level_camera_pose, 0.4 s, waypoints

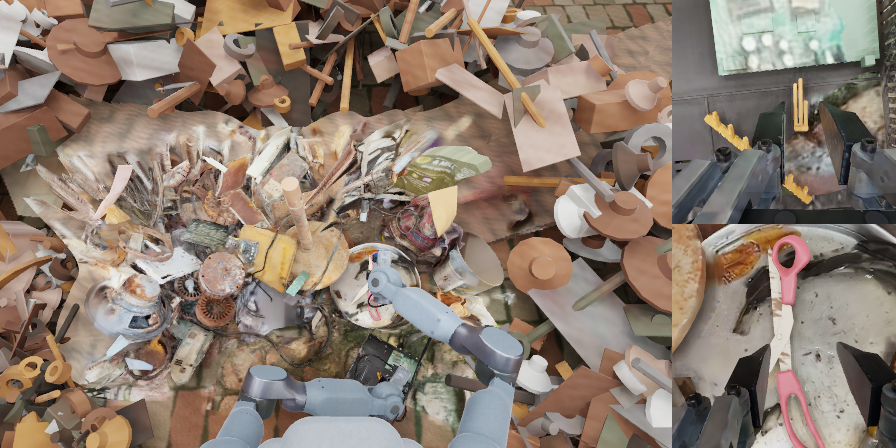R 146 1396 542, 4 91 42, 99 1 -11, 45. L 196 1529 201, 19 94 29, 82 0 -57, 22. Camera 1551, 0 88 47, 100 0 0
R536849385504591542599501489045 L549882300519594529582500443022

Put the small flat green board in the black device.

R536849385504591542599501489046 L549875300519594529582501443023
